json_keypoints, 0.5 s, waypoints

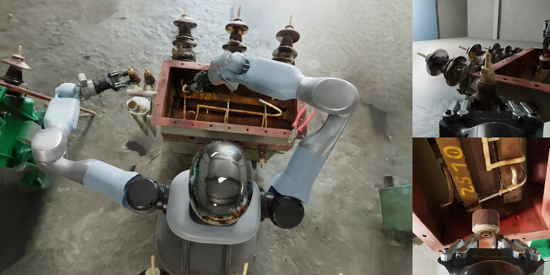R 496 142 720, 12 63 -77, -96 26 6, 24. L 560 397 672, 51 -83 -23, -85 -52 0, 41. Camera -42 33 1701, 30 1 -95, 7 -100 2
{"right": {"points": [481.8, 66.3, 812.2, 517.3, 135.8, 718.4, 475.2, 147.3, 721.2]}, "left": {"points": [498.4, 496.9, 699.4, 533.7, 381.4, 672.4, 585.5, 413.2, 672.3]}}

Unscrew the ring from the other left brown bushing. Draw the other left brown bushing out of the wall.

{"right": {"points": [493.7, 75.4, 818.3, 513.5, 150.5, 726.2, 493.8, 153.8, 726.9]}, "left": {"points": [501.5, 497.1, 683.8, 553.9, 392.0, 657.3, 571.0, 402.4, 657.2]}}
